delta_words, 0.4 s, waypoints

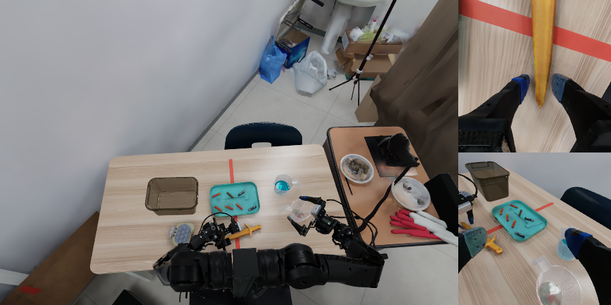R 268 1021 374, -78 20 59, 59 -8 80, 93. L -17 1218 299, 28 96 10, 34 0 -94, 27. Camera 1244, 0 85 53, 100 0 0

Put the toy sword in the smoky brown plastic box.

L left 25 up 92 away 22 tipaway 11 cw 1 tipright 3 close 27
